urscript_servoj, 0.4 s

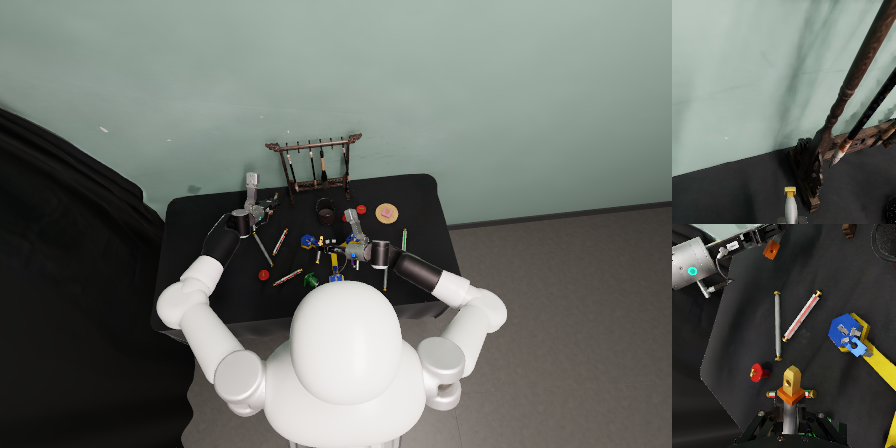R joints 52 41 -69 -102 121 24 -22, 444 57 159, 34 79 -51, 28 -61 -74, 12. L joints -75 40 94 -58 -96 21 -1, 683 247 117, 71 -29 -64, -26 -95 14, 12. Camera 0 -2 1267, 44 0 -90, -5 -100 -2
servoj([0.9062, 0.7169, -1.1994, -1.7804, 2.1169, 0.4177, -0.3860]) # right
rq_move(212) # right
servoj([-1.3158, 0.7038, 1.6448, -1.0048, -1.6794, 0.3713, -0.0101]) # left
rq_move(213) # left

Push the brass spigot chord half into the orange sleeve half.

servoj([0.8334, 0.7802, -1.1838, -1.8346, 2.0950, 0.3618, -0.2605]) # right
rq_move(255) # right
servoj([-1.3182, 0.8317, 1.5264, -1.1499, -1.7519, 0.4758, -0.0685]) # left
rq_move(255) # left
